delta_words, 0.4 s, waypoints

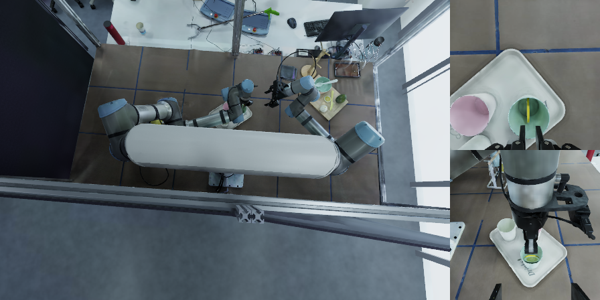R 280 1299 589, -65 76 1, 6 4 100, 87. L 139 1431 595, -1 100 0, 100 1 -8, 16. Camera 1581, 1 98 18, 100 -1 0

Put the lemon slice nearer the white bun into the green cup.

R right 0 open 1 L left 1 up 62 away 1 tipaway 0 open 65
